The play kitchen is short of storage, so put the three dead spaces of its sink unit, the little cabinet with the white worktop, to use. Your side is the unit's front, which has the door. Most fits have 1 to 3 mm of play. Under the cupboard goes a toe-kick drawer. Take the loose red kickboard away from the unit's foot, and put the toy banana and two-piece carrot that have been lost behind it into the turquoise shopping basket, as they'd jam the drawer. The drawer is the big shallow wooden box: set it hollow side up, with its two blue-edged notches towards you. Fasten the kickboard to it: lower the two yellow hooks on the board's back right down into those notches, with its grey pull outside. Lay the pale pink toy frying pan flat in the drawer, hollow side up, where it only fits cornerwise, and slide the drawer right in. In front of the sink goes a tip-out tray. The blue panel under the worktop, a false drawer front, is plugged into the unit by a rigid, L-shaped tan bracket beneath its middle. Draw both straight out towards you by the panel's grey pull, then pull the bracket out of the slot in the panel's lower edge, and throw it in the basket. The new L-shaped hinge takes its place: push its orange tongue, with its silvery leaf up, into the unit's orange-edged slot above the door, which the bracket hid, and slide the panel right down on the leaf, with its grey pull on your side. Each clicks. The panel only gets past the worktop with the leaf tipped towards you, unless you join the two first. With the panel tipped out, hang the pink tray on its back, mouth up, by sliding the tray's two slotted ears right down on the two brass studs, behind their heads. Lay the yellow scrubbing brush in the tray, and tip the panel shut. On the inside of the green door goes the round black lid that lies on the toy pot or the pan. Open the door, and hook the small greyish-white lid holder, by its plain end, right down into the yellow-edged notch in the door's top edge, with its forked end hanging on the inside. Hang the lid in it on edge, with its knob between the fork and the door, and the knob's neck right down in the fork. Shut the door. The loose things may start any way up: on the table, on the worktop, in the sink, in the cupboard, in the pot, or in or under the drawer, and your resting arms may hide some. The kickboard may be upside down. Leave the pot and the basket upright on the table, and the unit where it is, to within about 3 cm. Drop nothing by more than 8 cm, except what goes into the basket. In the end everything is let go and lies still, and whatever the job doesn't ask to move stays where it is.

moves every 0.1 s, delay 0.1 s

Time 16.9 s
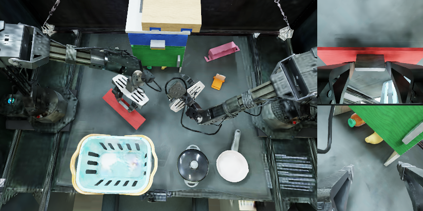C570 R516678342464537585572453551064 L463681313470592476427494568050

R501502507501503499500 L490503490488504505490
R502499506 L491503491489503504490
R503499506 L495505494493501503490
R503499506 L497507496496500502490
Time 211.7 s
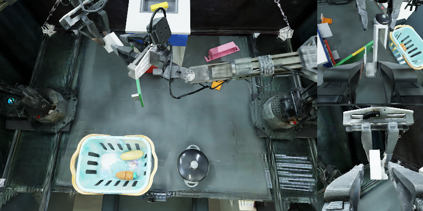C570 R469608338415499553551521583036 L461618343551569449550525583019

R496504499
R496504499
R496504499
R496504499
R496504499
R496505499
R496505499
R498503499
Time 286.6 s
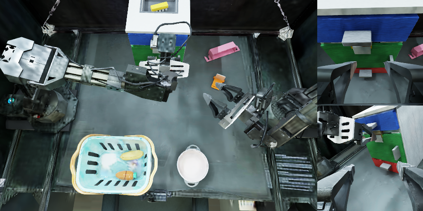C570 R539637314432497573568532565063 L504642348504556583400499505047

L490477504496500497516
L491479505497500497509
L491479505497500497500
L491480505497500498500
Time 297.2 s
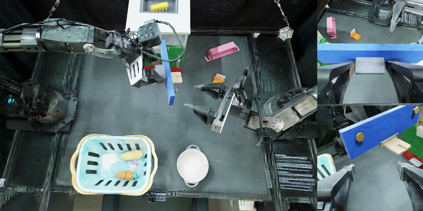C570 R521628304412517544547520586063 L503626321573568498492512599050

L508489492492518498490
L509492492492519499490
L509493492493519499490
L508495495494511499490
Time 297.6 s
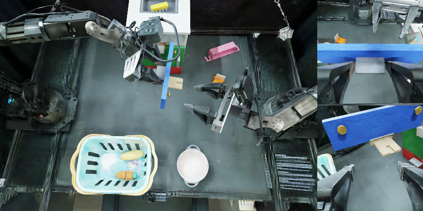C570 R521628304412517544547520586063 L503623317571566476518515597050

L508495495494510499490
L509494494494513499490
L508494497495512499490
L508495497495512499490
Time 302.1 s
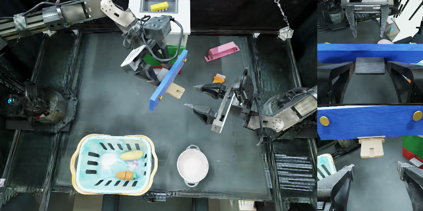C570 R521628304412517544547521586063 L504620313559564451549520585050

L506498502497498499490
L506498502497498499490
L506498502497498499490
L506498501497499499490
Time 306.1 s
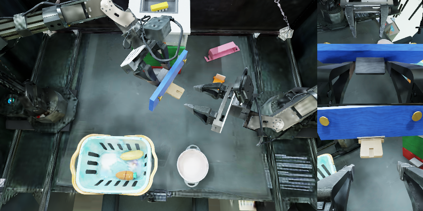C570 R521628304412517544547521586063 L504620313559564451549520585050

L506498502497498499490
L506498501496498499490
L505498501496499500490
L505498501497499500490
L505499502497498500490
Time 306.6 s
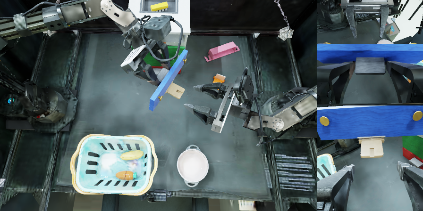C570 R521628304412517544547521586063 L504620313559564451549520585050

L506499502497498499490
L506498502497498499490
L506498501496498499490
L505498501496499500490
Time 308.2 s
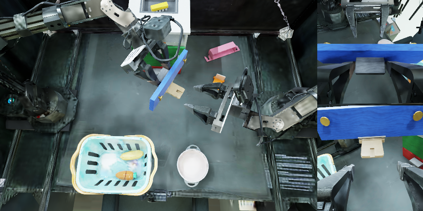C570 R521628304412517544547521586063 L504620313559564451548520585050

L505498501496499500490
L505499502497499500490
L506499502497498500490
L506499503497498499490
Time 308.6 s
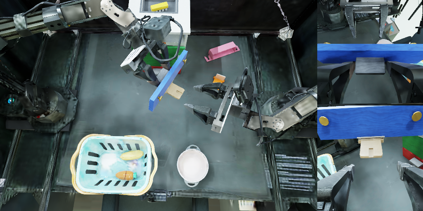C570 R521628304412517544547521586063 L504620313559564451549520585050

L506499502497498499490
L506498502497498499490
L506498502497498499490
L505498501497499500490
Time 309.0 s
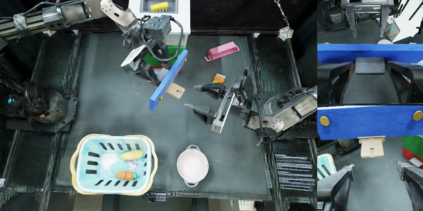C570 R521628304412517544547521586063 L504620313559564451548520585050

L505498501497499500490
L505499501497499500490
L506498501496498499490
L506498501496498499490
R491502502502501501500 L506498502497498499490
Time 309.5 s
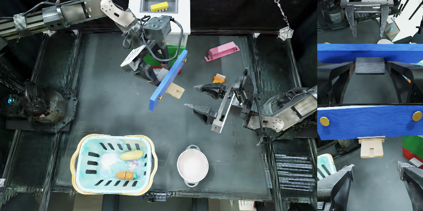C570 R521628304412517544547521586063 L504620313559564451549520585050

R484504504503502502500 L506498502497498499490
R485504504503502501500 L505498501497499499490
R486502505503502501500 L505498501497499500490
R486501505 L505498501497499500490
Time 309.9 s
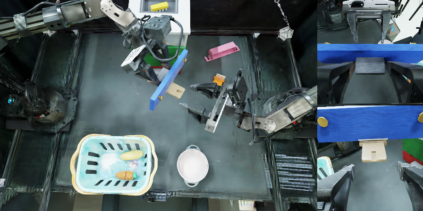C570 R517629305412515546548519586063 L504620313560564451548520585050

R486500505 L505499501497499500490
R490501503 L506498502497498499490
R492501502 L506498501496498499490
R492501503 L506499501496498499490
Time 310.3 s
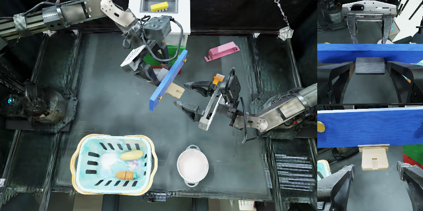C570 R514629307413514547549518585063 L504620313559564451549520585050

R491500504 L506498501497499499490
R491501504 L505499501497499500490
R491500503 L505499501497499500490
R494500502 L505499502497499500490
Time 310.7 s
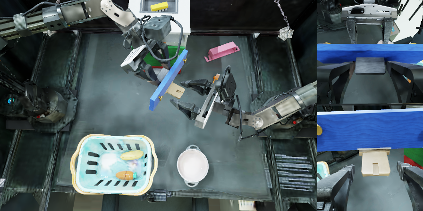C570 R511629308413514547549518585063 L504620313559564451548520585050

R496501501 L505499501497498500490
R498501500 L506499502497498500490
R498501499 L506498502497498499490
L506498501496499499490
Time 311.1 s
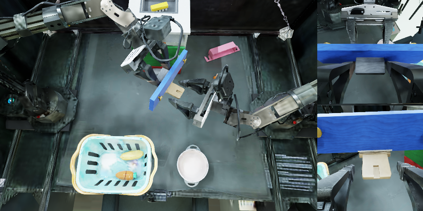C570 R510629309413514547549518585063 L504620313559564451548520585050

L506498501496499499490
L506499501497499499490
L506499502497498500490
L506499502497498499490
L505499502497499500490
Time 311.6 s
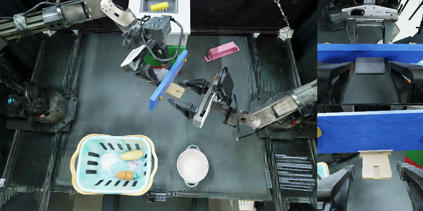C570 R510629309413514547549518585063 L504620313559564451549520585050

L505498501497499499490
L505499502497499500490
L506498502497498499490
L506499502497498499490
L506498502497498499490
L505498501497499499490
L505498501497499500490
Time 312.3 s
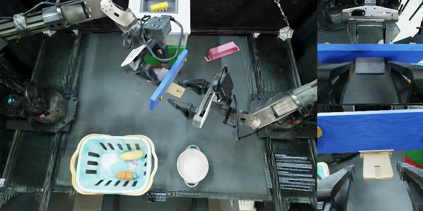C570 R510629308413514547549518585063 L504620313559564451548520585050

L505498501497499500490
L505499502497499500490
L506498502497498499490
L506498502496498499490
L506498502497498499490
L506498502497498499490
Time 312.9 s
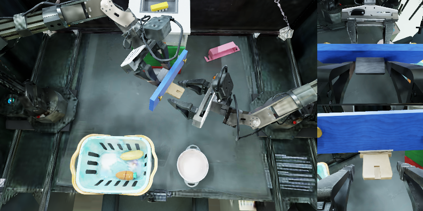C570 R510629308413514547549518585063 L504620313559564451549520585050

L506498502497499499490
L505498501497499499490
L505499501497499500490
R500500500500500500460 L505498501497499500490
R500500500500500500460 L505499501497498500490
R500500500501500500460 L506498502497498499490
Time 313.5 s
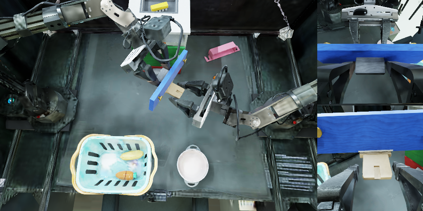C570 R510629308413514547549518585045 L504620313559564451549520585050

R500500501500500500462 L506498501497498499490
R500500501500500500462 L506498501497499499490
R500500500501500500462 L506498501496498499490
L506498501496498499490
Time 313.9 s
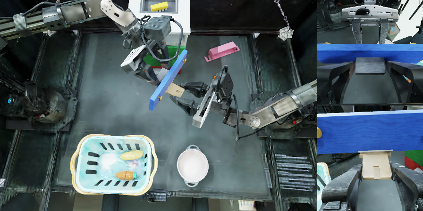C570 R510629309413513547549518585040 L504620313559564451548520585050

L506498501496498499490
L506498501497499499490
L506498501497499499490
L506498501497499499490
L506499501497499499490
L506499501497499499490
L506499501496498499490
L506499501496498499490
L506498501497498499490
L506498500497499499490
L506498501497498499490
L506498501497498499490
L506498501497498499490
L506498501497498499490
L506498501497498499490
L506498501497498499490
L506498501497498499490
L506498501497499499490
R500503499 L506498501497499499490
R500506499 L506498500497499499490
R500509499 L506499501497499499490
R500511499 L506497501497498499490
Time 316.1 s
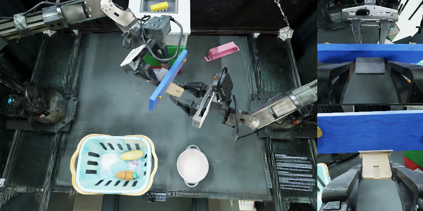C570 R510629309413512547549518585040 L504620313559564451549520585050

R500515498 L506497500497498499490
R499518498 L507496500497498498490
R499523496 L507496500497498498490
R499527496500499497490 L507495500497498498490
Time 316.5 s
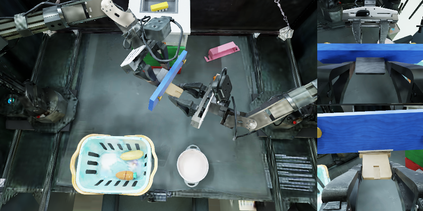C570 R509631309413511548549519585040 L504621313558565451548520585050

R499525495 L507495500497498498490
R500523495 L506495500497499498490
R500522496 L505496500497499499490
R501521496 L504497500
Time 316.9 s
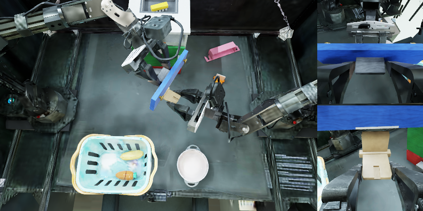C570 R508640307413513547549518585040 L504620313560564451548521585050

R501514496 L504497500
R502506497 L504498500
R493504486499496498490 L504498500
R484505475499492496490 L504498500
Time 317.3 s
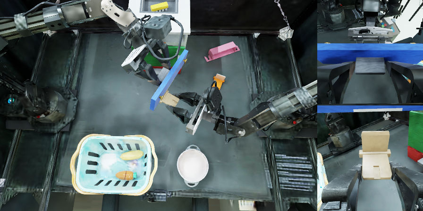C570 R507644307413514547548518586040 L505620313560563451548521585050

R486502478499493497490 L503499501
R483499474499492497490 L502499501
R479499470499490496490
R477498467498489496490
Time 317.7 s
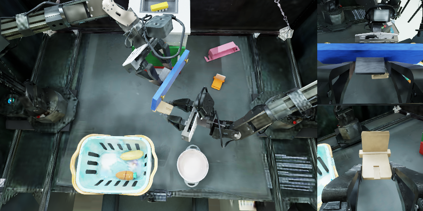C570 R502646299410519539542516589040 L505619313560563450548522585050

R476499465498489496490
R474498464498489496490
R473499461498488496490
R481498471498491497490
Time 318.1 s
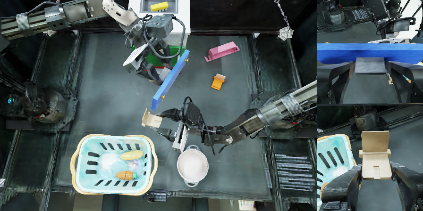C570 R493648288407525526530515594040 L506619313560562450548522585050

R481497472498491497490
R478497469498490497490
R475498465497489496490
R482496476497493498490
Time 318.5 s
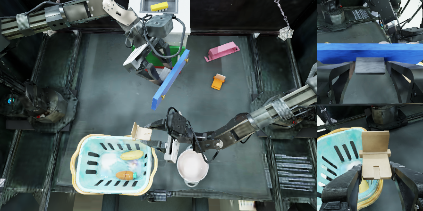C570 R485649278406530514519515597040 L506619313560562450548522585050

R482496477497493498490
R479496477498493498490
R479496476498493498490
R486494486498496499490
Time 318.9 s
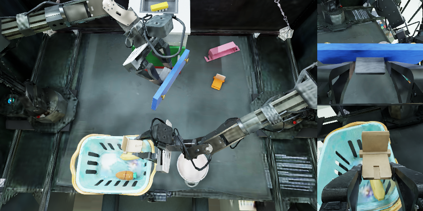C570 R478651269406535504510515598040 L506619313560562450547522585050

R487493489497497500490
R487494491498497500490
R488494491498497500490
R489493494
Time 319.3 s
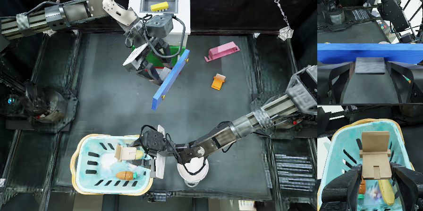C570 R474653265407537499505516599040 L506619313560562450547522585050

R491492495498499501490
R494493499
R497494500499500500490
R498495502
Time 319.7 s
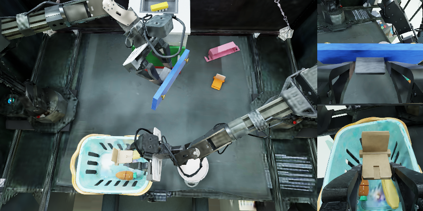C570 R472654263408538497503516599040 L506619313560562450547522585050

R498497502
R498497502499501500490
R498495502
R498491503
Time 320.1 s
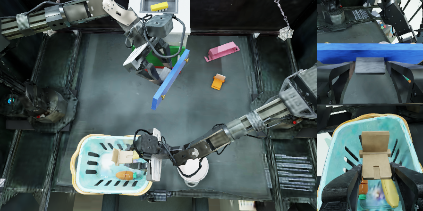C570 R472656263408540497503515599040 L506619313560562450547522585050

R498489502
R498489501498501502490
R498489502498501502490
R498489501
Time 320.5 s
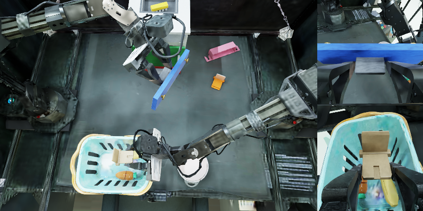C570 R472657263409541497503515599040 L506619313560562450547522585050

R498489502
R498489502
R498489502
R498489502
R498490502
R499491501
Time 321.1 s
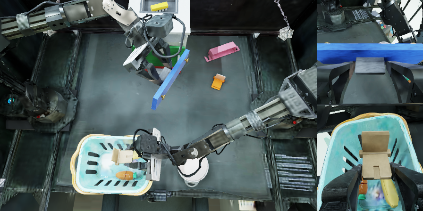C570 R472656263409540497504515599040 L506619313560562450547522585050

R500492500
R500492500
R500492500
R500492500
R500492500
R500492500
R500494500
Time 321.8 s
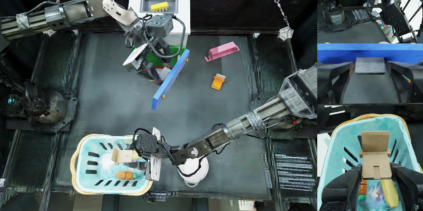C570 R471656263408540497504516599040 L506619313560562450547522585050

R500496500
R500497500
hold
hold
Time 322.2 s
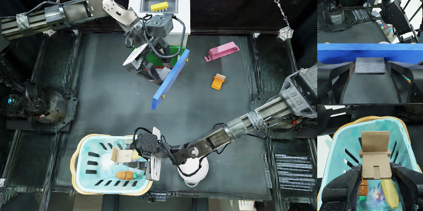C570 R472654263408539497504516599040 L506619313560562450547522585050

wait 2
R499500500500500500521
R500501500500500500522
R500501500500500500519
hold
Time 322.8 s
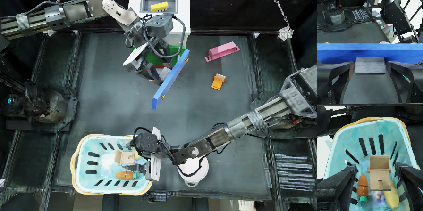C570 R471654263408539497504517599058 L506619313560562450547522585050

hold
hold
hold
R511501510500507499500
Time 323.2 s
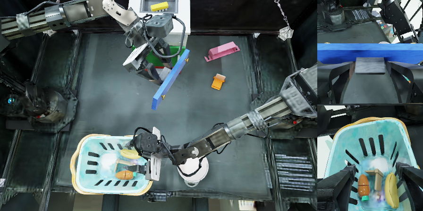C570 R471654263408539497504517599060 L506619313560562450547522585050

R522501521501514498500
R531501526501519497500
R536503523501519496500
R529506514501513496500
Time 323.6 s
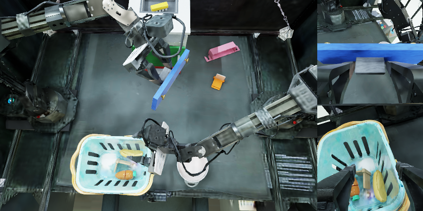C570 R477652272409539514522517596060 L506619313560562450547522585050

R529507516501514496500
R532509520501516496500
R527509515502513496500
R528510515502513497500
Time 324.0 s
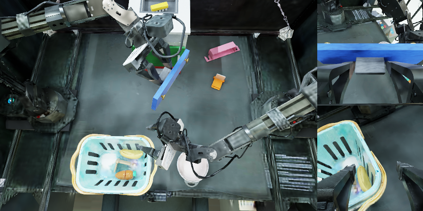C570 R487652279415542532541517589060 L506619313560562450547522585050

R531513519502516496500
R527512515501513496500
R528513516501513496500
R532516519501515496500
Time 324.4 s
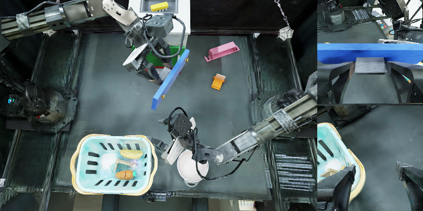C570 R495653286423544547557515580060 L506619313560562450547522585050

R528515516502513497500
R529517516502513496500
R532520518502515496500
R529519516502513496500
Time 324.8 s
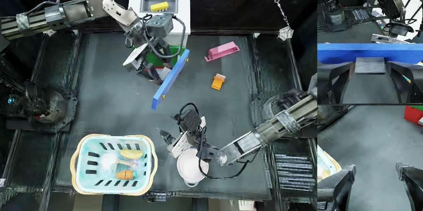C570 R504656293434545560572514568060 L506619313560562450547522585050

R530520517502514496500
R533523519502515495500
R529522517502513495500
R530524518503514494500
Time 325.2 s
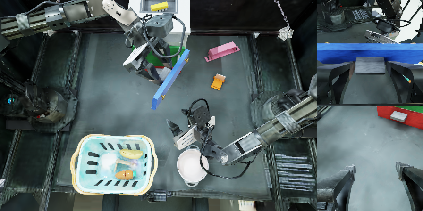C570 R514660299447546571584514553060 L506619313560562450547522585050

R533526520503515494500
R530524518503514494500
R531524520503514494500
R534525523503516494500
